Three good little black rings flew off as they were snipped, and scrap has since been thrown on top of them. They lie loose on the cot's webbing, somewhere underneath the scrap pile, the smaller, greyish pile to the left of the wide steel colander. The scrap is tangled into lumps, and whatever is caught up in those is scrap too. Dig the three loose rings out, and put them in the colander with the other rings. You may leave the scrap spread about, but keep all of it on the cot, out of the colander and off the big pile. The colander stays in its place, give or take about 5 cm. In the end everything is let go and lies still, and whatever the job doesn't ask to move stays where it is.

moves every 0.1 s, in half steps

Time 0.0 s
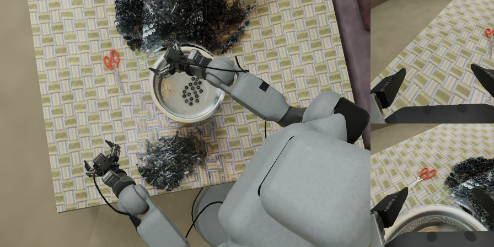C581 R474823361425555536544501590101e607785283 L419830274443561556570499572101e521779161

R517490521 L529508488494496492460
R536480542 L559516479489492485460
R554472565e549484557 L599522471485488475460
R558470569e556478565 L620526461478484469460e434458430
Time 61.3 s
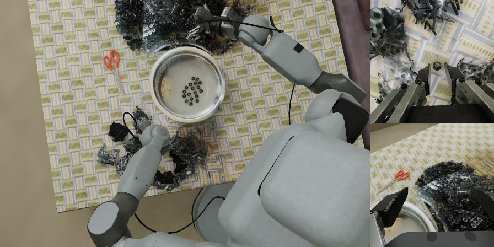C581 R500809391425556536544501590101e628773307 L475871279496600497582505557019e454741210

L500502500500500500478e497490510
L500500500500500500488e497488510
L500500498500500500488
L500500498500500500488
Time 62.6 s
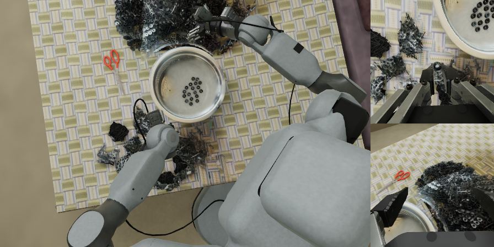C581 R500809391425556536544501590101e628773307 L483841296495597522596499528013e446724209

L567488618522534505490
L559498617520532505490
L552522611518530505490
L546542606518526505490
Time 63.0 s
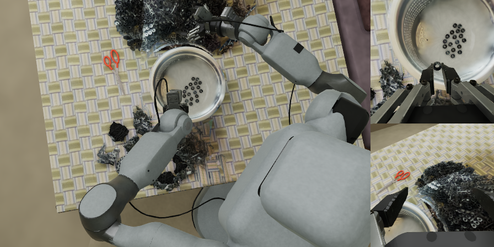C581 R500809391425556536544501590101e628773307 L496841320499592538600500504013e451728224

L526576577510514503490
L509600554
L494614540e558580533
L492614536e563584525
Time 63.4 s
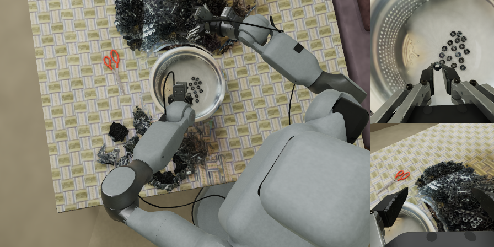C581 R500809391425556536544501590101e628773307 L499860332500591541600501499014e461739234

L493596526
L493574524
L491542515
L492522504e516524495
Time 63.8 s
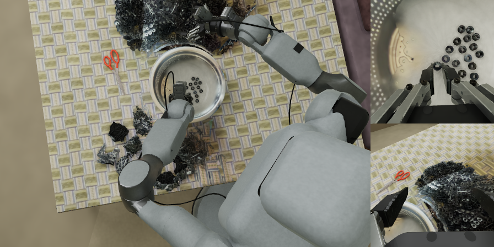C581 R500809391425556536544501590101e628773307 L499873336499591541600501500014e470748238

L494506502500500500514e507520488
L500504502500498498514
L494502500500498500512
hold
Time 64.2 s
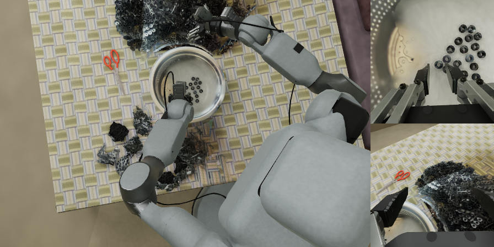C581 R500809391425556536544501590101e628773307 L499873336500591541600500500026e470750236

hold
hold
L497470488
L499442476
L502406460
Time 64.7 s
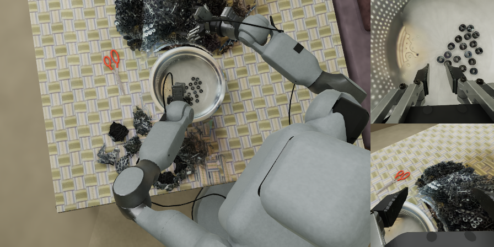C581 R500809391425556536544501590101e628773307 L497866332498592540600501501026e465747232

L507384448
L502394430498488494540
L501414418494474492540
L497446404489456489540
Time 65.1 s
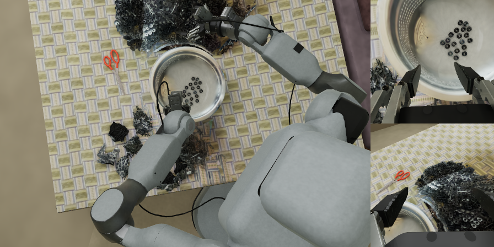C581 R500809391425556536544501590101e628773307 L495849317495593536599499516061e455741217

L496464398487444487529
L494480390485440487518
L492484390485440485509
L488488389485440485500
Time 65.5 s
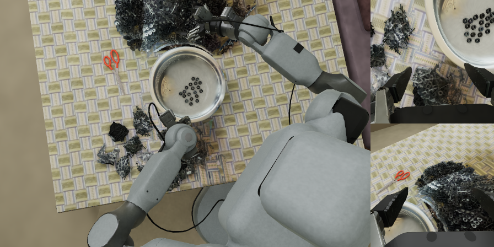C581 R500809391425556536544501590101e628773307 L491845294490597522582495557084e454745202

L484490389483440487500
L486498389483440487500
L484506389485442489500e512512419
L481524381487446489500e515506409
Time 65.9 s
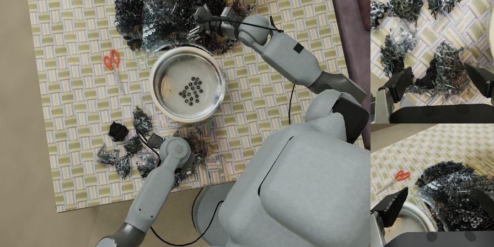C581 R500809391425556536544501590101e628773307 L487845271492599507550498587085e456746186

L483538375487450489500
L479548373485454491500
L481550379487456491500
L485552415492468492500
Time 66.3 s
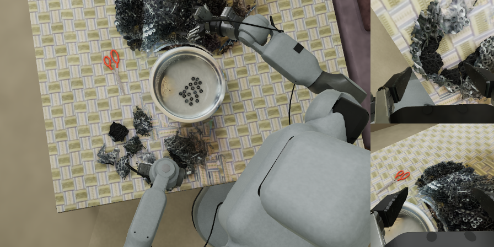C581 R500809391425556536544501590101e628773307 L483855247498600497521503598085e459745170

L489554447494480496500
L497532478498492498500
L499512488
hold
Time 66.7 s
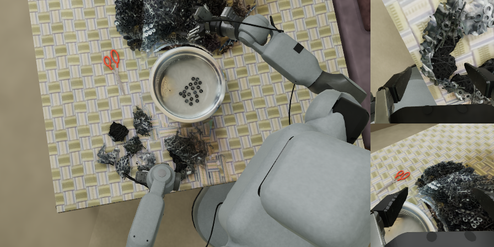C581 R500809391425556536544501590101e628773307 L482860243500600495515505599085e460746167

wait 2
L500524498498504500500
L500546496498510500500
L502552496498508500500
L502546496
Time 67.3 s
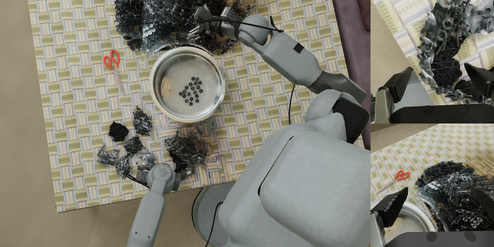C581 R500809391425556536544501590101e628773307 L482867242499600495519505598085e461748169

L502528500
L502514498
L502506500500500500473
L502506502500500500473
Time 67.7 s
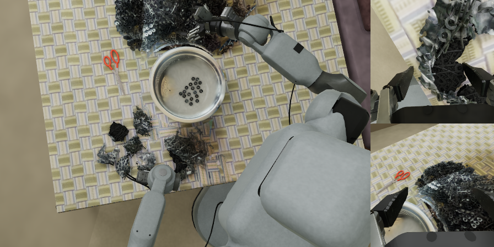C581 R500809391425556536544501590101e628773307 L482870242499600494519506598073e462749170

L502504502502500500480
L502502502502500500490
L502502502500500500491
L502500502500502500491
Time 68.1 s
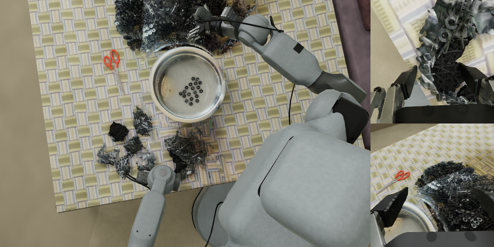C581 R500809391425556536544501590101e628773307 L482870242499600494519506598067e462749170

L502500504
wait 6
L500472502
L500444502
L454436505502514500490
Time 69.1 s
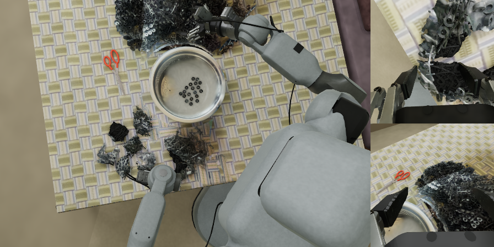C581 R500809391425556536544501590101e628773307 L482865242500600494522506597067e460747169

L410444509502530500490
L370466507502536504490
L362486508502538504490e482466495
L358496500498540502490e484472503
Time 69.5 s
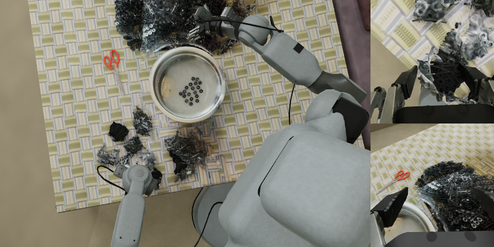C581 R500809391425556536544501590101e628773307 L461859244500600496549504587067e456738167

L358496502500538502490
L352494504500538504490
L358496500500540504490
L366510499500538502490e443410585
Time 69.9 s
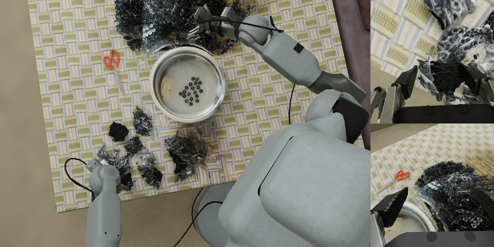C581 R500809391425556536544501590101e628773307 L436860246500600499573501568067e451731173

L365520493496540504490e446412607
L399534486494524508490
L443548485494504506490
L487540491
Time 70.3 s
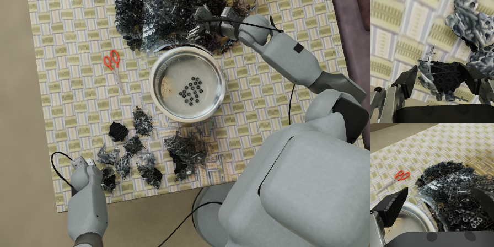C581 R500809391425556536544501590101e628773307 L421867246498600498582503558067e445724188

L496520494e494488532
L492504498500500502522e490474533
L490498497498502502522
L492498496500500502517
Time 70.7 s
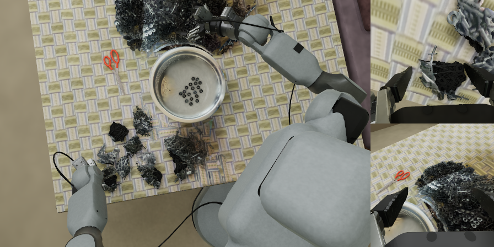C581 R500809391425556536544501590101e628773307 L421869245497600497582504557085e444722193

L496500498500500500506
Le498494506
L496498498
L496498502
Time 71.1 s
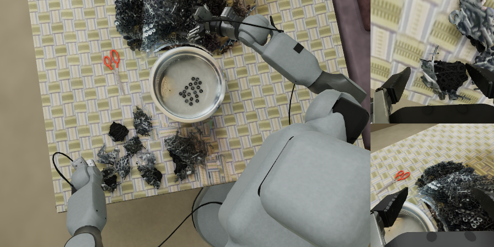C581 R500809391425556536544501590101e628773307 L420869245498600497582504557088e444722193

hold
hold
hold
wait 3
L502472500
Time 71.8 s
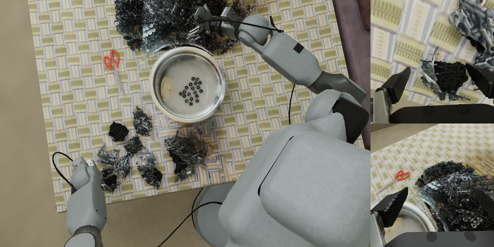C581 R500809391425556536544501590101e628773307 L420868245498600497582504557088e444721193

L504446500
L538432502500494502495
L578434506502488500495e492442470
L621462513504488496500e495462484
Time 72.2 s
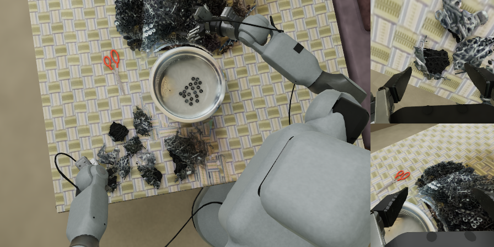C581 R500809391425556536544501590101e628773307 L429857246496600498577504563084e443713187

L626484503500488500500
L640500498498486498500
L644502502500486496500
L637500506502486496500
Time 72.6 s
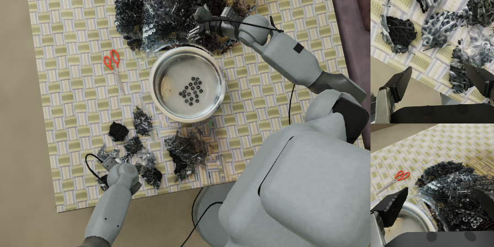C581 R500809391425556536544501590101e628773307 L453856246496600497569505572083e443714186

L635500507500486496500
L600514504500490496500e510546503
L568526504e510548501
L528520500
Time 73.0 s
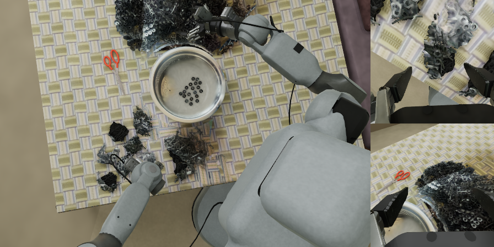C581 R500809391425556536544501590101e628773307 L470859246498600497565504576083e444721187

L510508501
hold
hold
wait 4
L500524500
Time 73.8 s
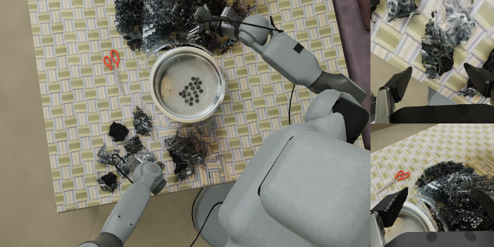C581 R500809391425556536544501590101e628773307 L471860247498600497565504576083e445723188

L500548500
L500554496
L500550494
L500532494
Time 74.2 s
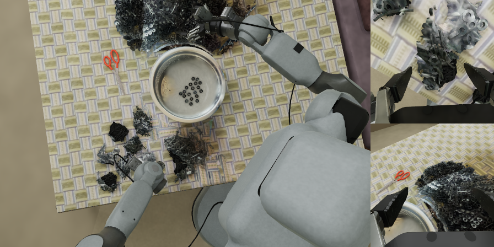C581 R500809391425556536544501590101e628773307 L471869248498600497565504576083e446728191

L500516494e506516496
L498506496500498500467
L500504498500498500467
L498502496500500500475
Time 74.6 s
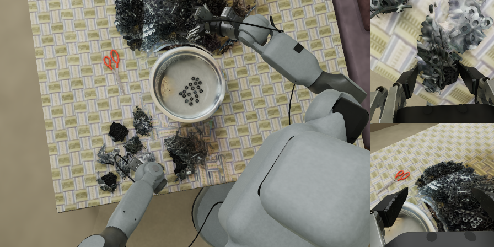C581 R500809391425556536544501590101e628773307 L471870247498600497565504576063e447730190

L498502496500500500487
L500502496500500500488
L500502496500500500488
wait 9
L498470496
L496440498
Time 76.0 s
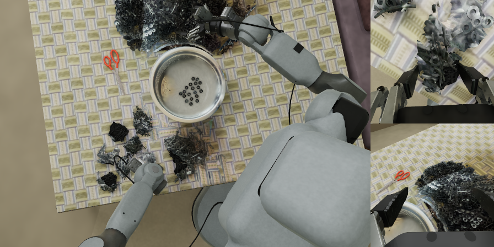C581 R500809391425556536544501590101e628773307 L470867246497600497565504576063e446728189

L450436509500506500490
L407446519502510500490
L365468522502510502490e493468482
L355486520502512502490e496480494
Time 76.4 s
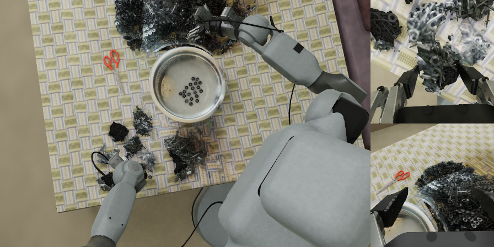C581 R500809391425556536544501590101e628773307 L453859248499600497571503570063e444720186

L355494518500512502490
L353494516500512504490
L353494518500512504490
L354496512498510502490
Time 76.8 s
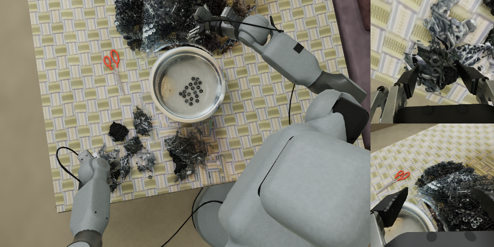C581 R500809391425556536544501590101e628773307 L426859252499600498578502563062e443718191

L357506514500512502490e498496570
L360516512500512504490e503500594
L404536499496506504490
L446550495496502506490
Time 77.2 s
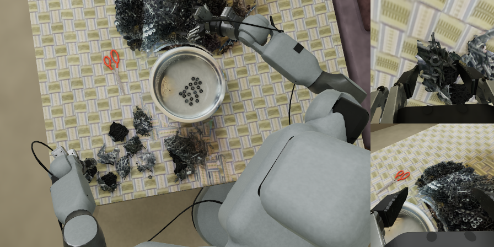C581 R500809391425556536544501590101e628773307 L405864254497600498582503558062e444720205

L486542495
L500522496e506506530
L496506502500500500515e502490530
L496500500498502500515
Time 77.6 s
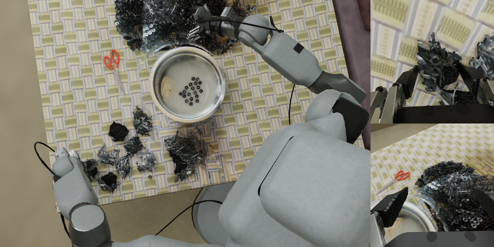C581 R500809391425556536544501590101e628773307 L404868253498600498582503558069e446723210

L496498500500500502511
L500498504
L502498504
L500498504
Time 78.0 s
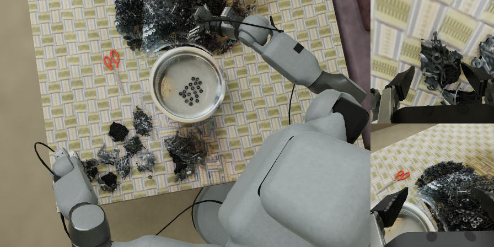C581 R500809391425556536544501590101e628773307 L404868253497600498582504558076e445722210

L500498504
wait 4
L504472502
L506444500
L544434498500506498460
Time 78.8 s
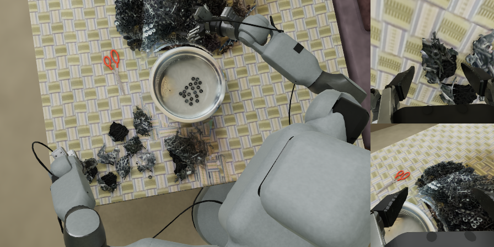C581 R500809391425556536544501590101e628773307 L405861253496600497582505557071e444716207

L586442493500510498460e482414469
L628472493502514496466e489432477
L635492482500518498486
L643504476498516496500
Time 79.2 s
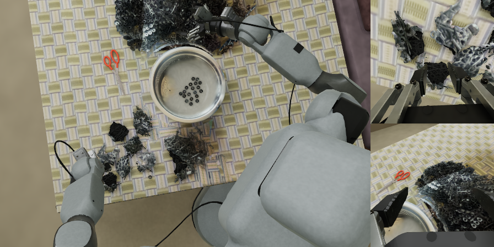C581 R500809391425556536544501590101e628773307 L426856252496600498587504550034e442705202

L643504480498516496500
L641504484500516496500
L641504482500516496500
L635508480500516498500
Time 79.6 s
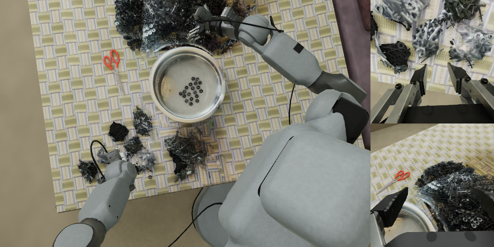C581 R500809391425556536544501590101e628773307 L452856249496600499591504541034e442705201

L635512478500516496500
L597532485498512496500
L553550489498506498500
L514536493e504536502
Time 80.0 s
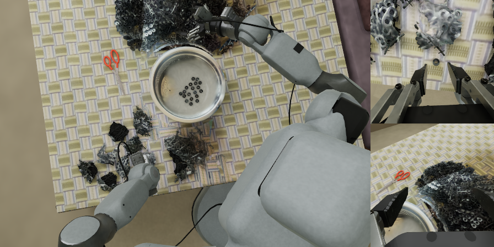C581 R500809391425556536544501590101e628773307 L468862247497600499594503534034e442710204

L502514494e501518490
L496502500
hold
hold
